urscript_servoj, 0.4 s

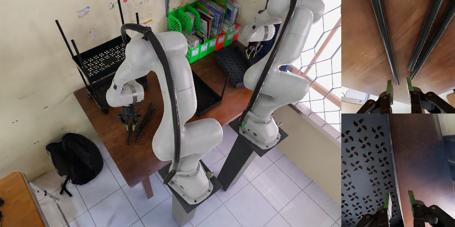R joints -55 43 9 -111 -19 153 -14, 425 -677 94, -1 -5 -100, -28 -96 6, 37. L joints -16 37 18 -132 6 149 35, 416 303 60, -31 24 -92, -63 -78 1, 30. Camera -285 499 1219, 46 -32 -83, -57 -82 -1
servoj([-0.9641, 0.7427, 0.1487, -1.9287, -0.3365, 2.6777, -0.2463]) # right
rq_move(149) # right
servoj([-0.2830, 0.6514, 0.3063, -2.2964, 0.0994, 2.6058, 0.6047]) # left
rq_move(169) # left

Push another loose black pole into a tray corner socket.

servoj([-0.2942, 0.6833, 0.3283, -2.2596, 0.1071, 2.5737, 0.5766]) # left
